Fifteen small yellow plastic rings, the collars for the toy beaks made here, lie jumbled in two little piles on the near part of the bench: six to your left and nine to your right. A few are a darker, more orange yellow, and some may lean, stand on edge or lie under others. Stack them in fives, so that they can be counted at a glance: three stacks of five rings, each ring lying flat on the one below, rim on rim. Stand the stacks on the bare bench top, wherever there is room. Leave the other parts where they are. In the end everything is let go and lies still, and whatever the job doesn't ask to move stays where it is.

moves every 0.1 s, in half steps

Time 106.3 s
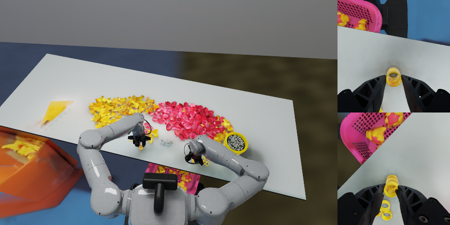C557 R549813362500600500450500587024e606727313 L457816385499598482400500504024e411714344

hold
hold
R500500500500500502514 L502500498500500500514
R500500500500500502513 L500500500500500500514
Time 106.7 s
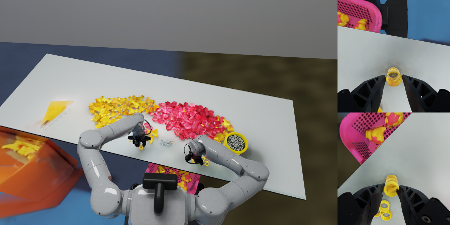C557 R549814362500600500450500586031e606727313 L457816385499598482400500504031e411714344

R500496500500502500509 L500498500500500500510
R500494500 L500494500
R498476500 L500476500
R498458500 L500458502
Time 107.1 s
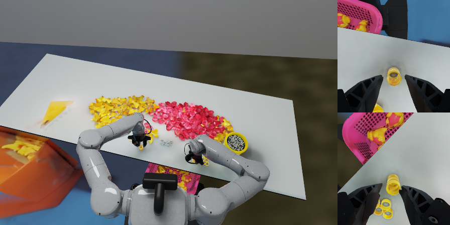C557 R549811362500600499450501587036e606726312 L457813384499598482400500504036e410713343

R522470514502488502495e511472493 L478468520504496502495
R545492526502478502495e513474487 L457488534508490501495
R574516533500468498500 L433510551512480501500
R584530538502456498500 L422520560516476500500
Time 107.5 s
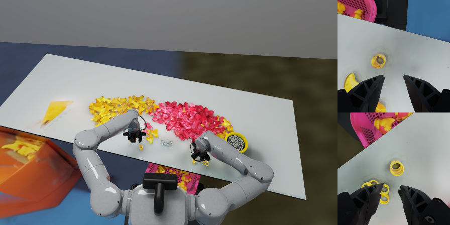C557 R559811367499600500432499574032e608722310 L447812392500599489400499495032e406712341

R578534532500456498500 L427524552516474502500
R565532524500458500500 L444524540514476501500
R540524516500468500500 L466520526512482499500
R527518505498480498500 L478514516508486501500
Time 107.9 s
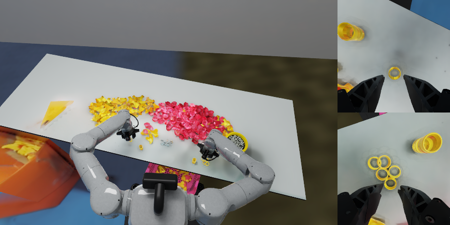C557 R570816372500600500415500552032e609722309 L437816400500600499402499480032e403715339

R508510501500490500500 L495506507504494500500
R502504500
hold
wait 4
R500512498 L500512500
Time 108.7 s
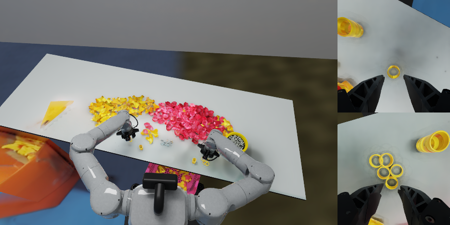C557 R570817372500600500413499550032e609723309 L437817400500600500402500479032e403716338

R500524498 L500524500
R500530498 L500530500
R500530500 L498530500
R500522500 L496522498
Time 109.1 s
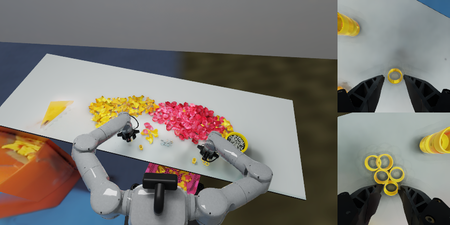C557 R570823372499600500413499550032e608724310 L437822401500600500402500479032e404718339

R500514500 L496514498
R500506500500500500484 L498506500500500500484
R500502500500500500484 L498502498500500500484
R500482502500500500491 L498484498498500502491
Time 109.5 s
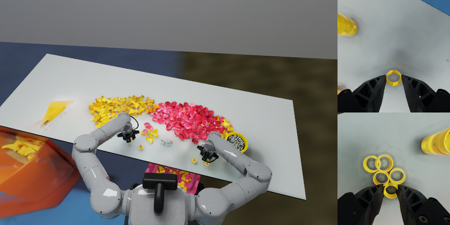C557 R570823372500600500413500550023e607725310 L437823400500600500402500478024e404718339

R500464502500502500493 L498466498498500502493
R481464512500514500493 L519458488500500500493
R464474520502528500493 L538460474502500500493
R437488529502544500490 L566462455
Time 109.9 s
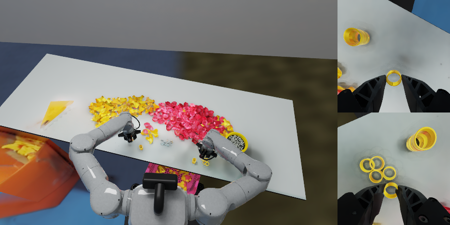C557 R566818374500600500423500563023e606724312 L441816396499600500403499477024e402715338

R425498534500556502490 L581462442
R429504531500556502490 L577472444
R444508524500556500490 L562480456e500508498
R461510514500540500490e476526521 L539490470e500514500
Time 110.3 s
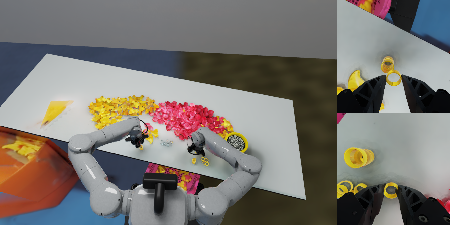C557 R555819379500600500451500587023e600728320 L454811387499600500402499478024e401713337

R477510508500526502490 L528500479
R490506505498514502490 L509502491
R496500502 L504500498
hold
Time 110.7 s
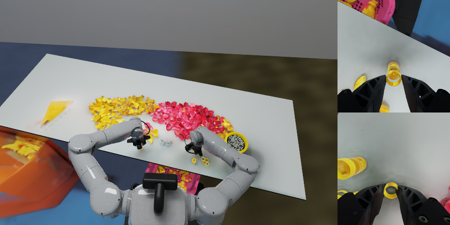C557 R552820380500600500461500592023e598731321 L457811385500600500402500478024e401714337

hold
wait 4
R498510500 L500506500
R496522500 L500514500
R498522498 L500514500
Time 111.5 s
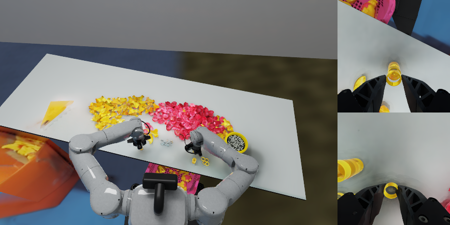C557 R551822380499600500462500592023e597731322 L457812385500600500402500478024e402715338

R502516496 L498512498
R502508498500500498514 L498508498
R502504498500500498514 L500506498
R502484498500500498510
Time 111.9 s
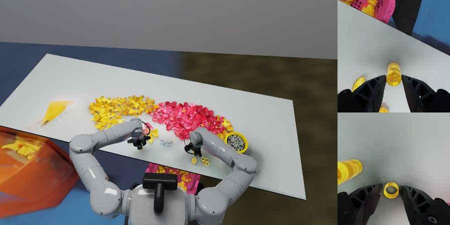C557 R551823379500600499462501592035e597732322 L457813385500600500402500478024e402715338

R502464498
R510464495502514504495
R519474488503528506495
R535488472501546508500
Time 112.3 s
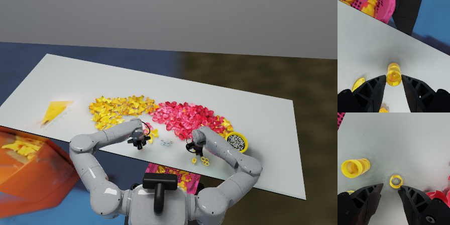C557 R554817378497600500476499597032e601729317 L457813385500600500402500478024e402715338

R541492464501558512500
R548496459501564512500
R548500459501568512500
R541504464499564512500
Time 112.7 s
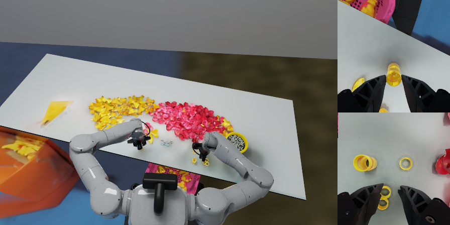C557 R561816372489599504518498598032e609729306 L457814385500600500402500478024e402715338

R535506468499558510500
R522508478501542508500
R514510482498528504500
R507506489498514502500
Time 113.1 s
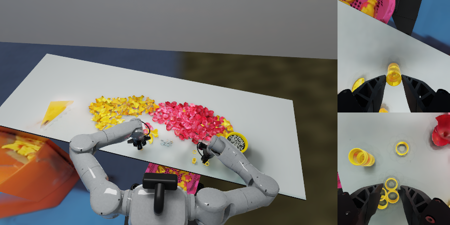C557 R566817367485598509549500587032e612729297 L457814385500600500402500478024e402715338

R504502496
hold
hold
hold
R498512500 L500500500498500500514
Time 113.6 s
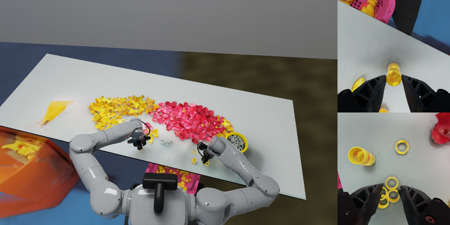C557 R567817367485598509550500586032e612729297 L457814385500600500402500478024e402715338

R496524502 L500498500498500500513
R494532501 L500496498500500500509
R494532499 L500494500
R496524496 L498474502
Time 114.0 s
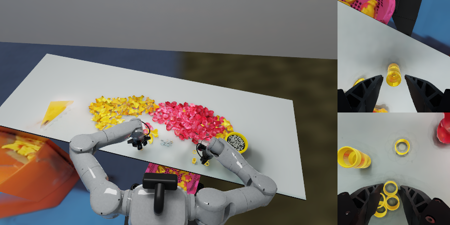C557 R566822368485598509550500586032e611731298 L457813385500600500402499478036e402715338

R498514498 L498456502
R500508498500500500484 L502438500500502498495
R500506498500500500484 L503430494500502498495
R500486496498500500491 L503422488502500500515
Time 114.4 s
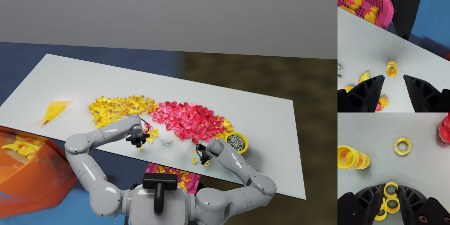C557 R565823367484598509550500586023e611731299 L457801383499600499402499478036e399710336

R500466498498500500493 L504418481502500500518
R487466513500486498493 L505434485502502498511
R477474526502472498493 L503452492
R456486541502454500490 L501474494
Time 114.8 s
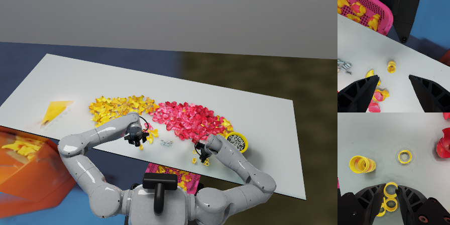C557 R562818370484598506537500593023e610730303 L457790380500600499402500479050e396706333

R449492553502442500490 L502488500
R453500549500442500490 L500496500e504480502
R462502542500444500490 Le506476501
R479506526500458498490
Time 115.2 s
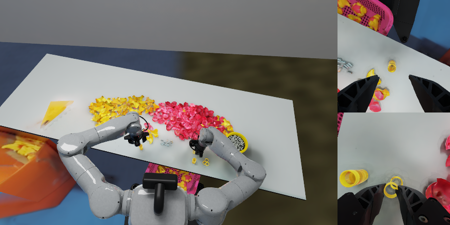C557 R553817378482598499496500600023e603731314 L457789380500600500402500479050e397703333

R488508517502472498490
R497506506500486498490
hold
hold
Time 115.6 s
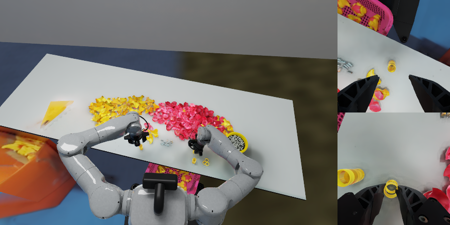C557 R551818380482598498487500599023e601731317 L457789380500600500402500479050e397703333

hold
hold
hold
hold
R500508500
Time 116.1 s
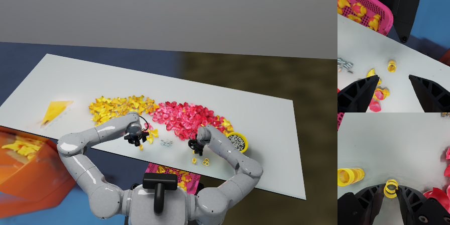C557 R552818380483598498487500599023e601732317 L457789380500600500402500479050e397703333

R500516500
R500516498
R500512498
R500506500
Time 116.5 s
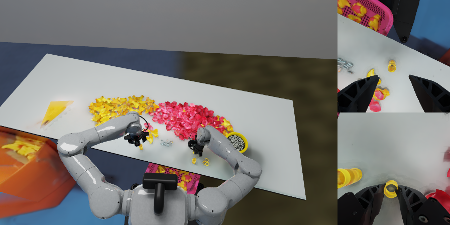C557 R552820380483598497487500599023e600732318 L457789380500600500402500479050e397703333

hold
hold
hold
R500500500500500500514
R500500500500500500514
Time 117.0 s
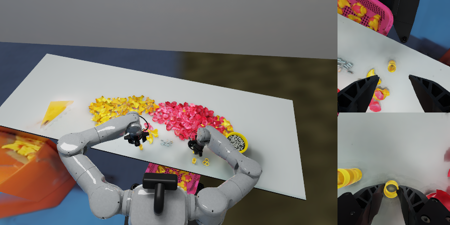C557 R552821380483598497487500599031e600732318 L457789380500600500402500479050e397703333

R500498500500500500510
R500494500
R500476500
R502458500
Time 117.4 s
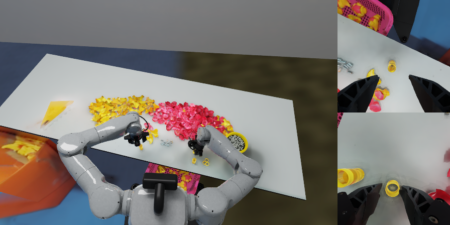C557 R552818379483599497486501599036e601731317 L457789380500600500402500479050e397703333

R515462492504490500495
R526474483506478497495
R545490469505462491500
R554498460505452489500
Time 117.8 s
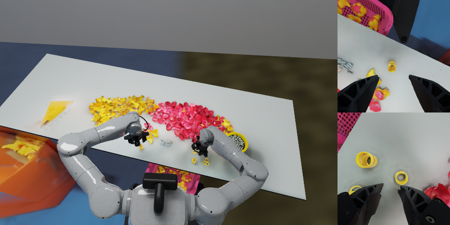C557 R558814375487599498465498594032e605728313 L457789380500600500402500479050e397703333

R558502456505446487500
R558504456505442487500
R546508461505446489500
R539510468505452489500
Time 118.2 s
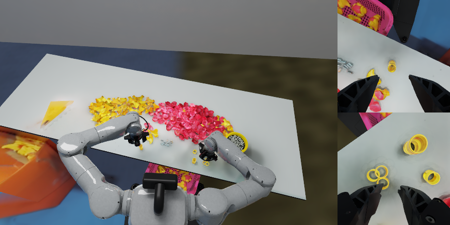C557 R569816368497600499431499572032e610724306 L457789380500600500402500479050e397703333

R524508477503466494500
R513506487502476496500
R505502493502488498500
hold
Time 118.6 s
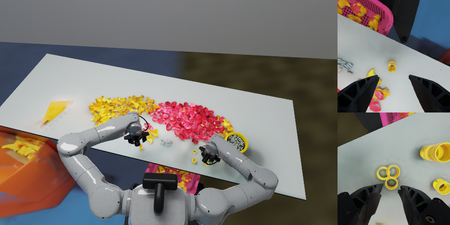C557 R571817365500600500421500561032e611723303 L457789380500600500402500479050e397703333

hold
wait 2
R500512500
R500524500
R500532498
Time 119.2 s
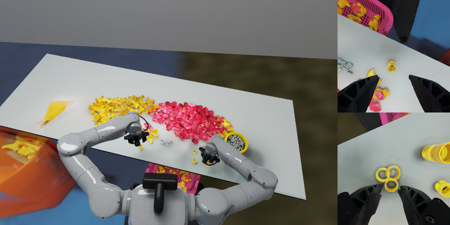C557 R571820365500600500421500561032e611724304 L457789380500600500402500479050e397703333

R500532498
R500522498
R502512500
R500504502500500500484
